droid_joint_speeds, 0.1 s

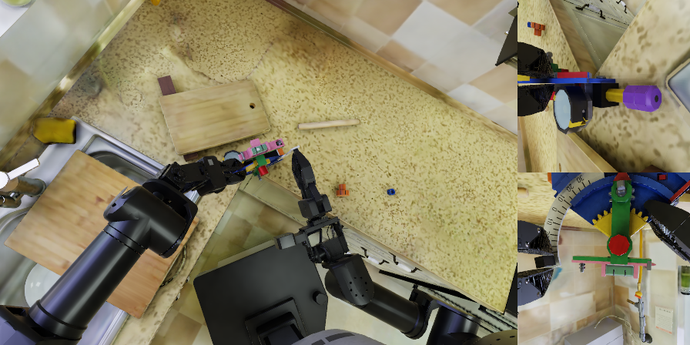R joints 15 -22 37 -116 80 43 -9, 458 -167 148, 100 -4 7, -7 -1 100, 16. L joints -73 37 -90 -88 -133 -24 37, 482 -29 84, 2 -70 -71, 100 3 1, 6. Camera 363 79 799, 13 -20 -97, -36 -92 14

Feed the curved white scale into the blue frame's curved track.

[0.00, 0.03, 0.01, 0.01, -0.06, -0.02, -0.05, 1.00, 0.00, 0.01, 0.00, -0.02, 0.00, -0.01, -0.01, 1.00]
